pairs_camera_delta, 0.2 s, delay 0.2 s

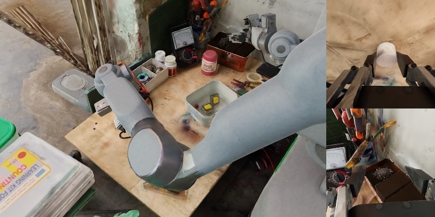R 296 -314 1216, -32 -36 87, 93 -28 23, 81. L -49 80 1062, 33 53 78, -36 -69 62, 38. Camera 864, -1 -67 -75

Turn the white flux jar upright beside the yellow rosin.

R: position x=+0 y=+0 z=+0 grip=+1 | L: position x=-1 y=-20 z=-22 grip=-38
